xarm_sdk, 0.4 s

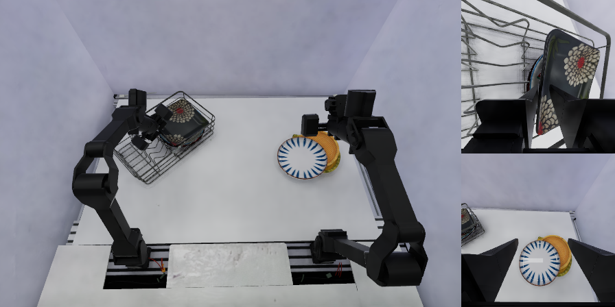R 353 -302 297, 78 2 -63, 3 -100 1, 85. L 465 275 111, 45 -15 -88, 63 -64 44, 19. Camera -103 3 852, 52 -1 -85, -2 -100 0
right.set_servo_cartesian([352.5, -302.3, 296.7, 179.4, -51.0, 2.2])
right.set_gripper_position(836)
left.set_servo_cartesian([464.8, 275.3, 110.9, 153.5, -11.1, 50.3])
left.set_gripper_position(189)

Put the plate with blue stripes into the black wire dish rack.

right.set_servo_cartesian([352.6, -302.3, 296.8, 179.4, -51.0, 2.2])
left.set_servo_cartesian([438.9, 244.3, 145.8, 150.1, -8.7, 47.3])
left.set_gripper_position(202)
